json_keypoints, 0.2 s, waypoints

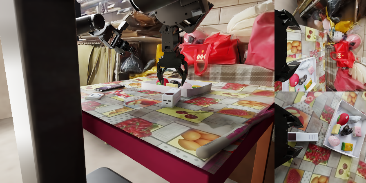R 259 -182 81, 26 7 -96, 27 -96 0, 73. L 461 222 179, 80 -14 -58, -15 -99 3, 107. Camera -368 -541 203, 74 64 -21, 66 -75 0
{"right": {"points": [227.9, -191.1, 196.8, 246.1, -137.7, 81.2, 271.5, -226.8, 81.2]}, "left": {"points": [365.5, 239.1, 249.1, 451.5, 159.1, 180.8, 471.2, 284.9, 177.1]}}

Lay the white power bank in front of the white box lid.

{"right": {"points": [227.8, -191.2, 177.1, 246.4, -137.9, 61.6, 271.6, -226.7, 61.5]}}
